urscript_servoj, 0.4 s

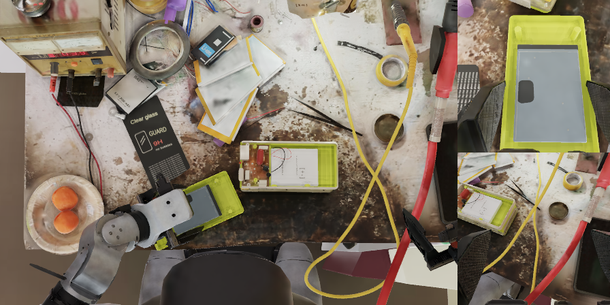R joints 26 -40 -72 -46 32 71 69, 162 -276 194, 74 32 -59, 37 -93 -5, 82. L joints 10 41 -17 -41 1 42 -44, 164 64 26, 29 -65 -71, -91 -42 0, 66. Camera 101 3 977, 16 0 -99, 1 -100 0
servoj([0.4463, -0.6960, -1.2523, -0.7950, 0.5648, 1.2385, 1.2124]) # right
rq_move(0) # right
servoj([0.1755, 0.7075, -0.3045, -0.7125, 0.0201, 0.7251, -0.7661]) # left
rq_move(51) # left

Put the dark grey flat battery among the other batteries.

servoj([0.1825, 0.7033, -0.3143, -0.6766, 0.0269, 0.6867, -0.7596]) # left
rq_move(126) # left
